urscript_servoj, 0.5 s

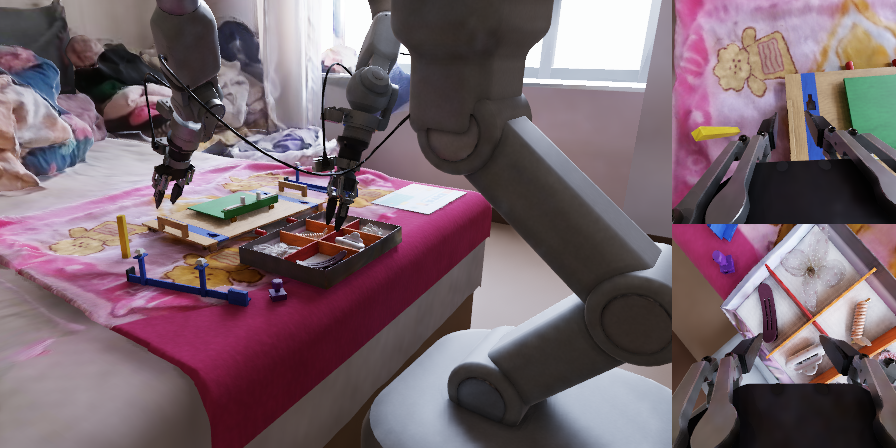R joints -160 -79 79 113 122 -11 39, 231 106 80, 5 32 -95, 80 -58 -15, 79. L joints -28 -51 105 -83 -131 3 -28, 612 263 95, 50 1 -87, 2 -100 0, 37. Camera -461 948 466, 59 -73 -33, -78 -63 0
servoj([-2.7854, -1.3853, 1.3823, 1.9732, 2.1265, -0.1865, 0.6791]) # right
rq_move(53) # right
servoj([-0.4864, -0.8949, 1.8297, -1.4528, -2.2921, 0.0554, -0.4882]) # left
rq_move(162) # left

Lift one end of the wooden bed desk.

servoj([-2.7247, -1.2444, 1.2684, 2.0579, 2.0667, -0.0748, 0.6644]) # right
rq_move(51) # right
rq_move(163) # left
